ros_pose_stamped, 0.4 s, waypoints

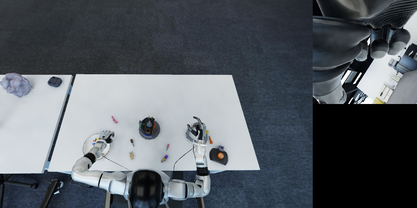R 352 -217 274, 50 84 19, 66 -52 54, 47, tips -38 66 133, -36 126 131, -32 75 77, -47 78 73, -57 81 60. L 272 274 65, 0 -33 -94, 100 2 0, 22, tips 14 78 131, 12 114 129, 14 81 76, 29 84 75, 42 84 66. Camera -6 -28 1121, 48 2 -88, 8 -100 2
right_pose: {position: {x: 0.3519, y: -0.2168, z: 0.2742}, orientation: {x: -0.437, y: -0.460, z: -0.753, w: 0.173}}
right_gripper: {position: 0.0467}
right_thumb: {thumb_x: -0.0377, thumb_y: 0.0656, thumb_z: 0.1326}
right_index: {index_x: -0.0361, index_y: 0.1258, index_z: 0.1307}
right_middle: {middle_x: -0.0325, middle_y: 0.0754, middle_z: 0.0774}
right_ring: {ring_x: -0.0471, ring_y: 0.0778, ring_z: 0.0729}
right_little: {little_x: -0.0570, little_y: 0.0807, little_z: 0.0599}
left_pose: {position: {x: 0.2719, y: 0.2738, z: 0.0646}, orientation: {x: 0.691, y: 0.702, z: -0.119, w: 0.120}}
left_gripper: {position: 0.0218}
left_thumb: {thumb_x: 0.0137, thumb_y: 0.0783, thumb_z: 0.1308}
left_index: {index_x: 0.0116, index_y: 0.1136, index_z: 0.1293}
left_middle: {middle_x: 0.0139, middle_y: 0.0813, middle_z: 0.0763}
left_ring: {ring_x: 0.0291, ring_y: 0.0838, ring_z: 0.0747}
left_little: {little_x: 0.0424, little_y: 0.0844, little_z: 0.0662}

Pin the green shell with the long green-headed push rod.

right_pose: {position: {x: 0.3520, y: -0.2168, z: 0.2742}, orientation: {x: -0.437, y: -0.460, z: -0.753, w: 0.174}}
right_gripper: {position: 0.0496}
right_thumb: {thumb_x: -0.0377, thumb_y: 0.0657, thumb_z: 0.1325}
right_index: {index_x: -0.0362, index_y: 0.1254, index_z: 0.1307}
left_pose: {position: {x: 0.1837, y: 0.3450, z: 0.0381}, orientation: {x: 0.744, y: 0.667, z: -0.005, w: -0.038}}
left_gripper: {position: 0.0178}
left_thumb: {thumb_x: 0.0139, thumb_y: 0.0789, thumb_z: 0.1305}
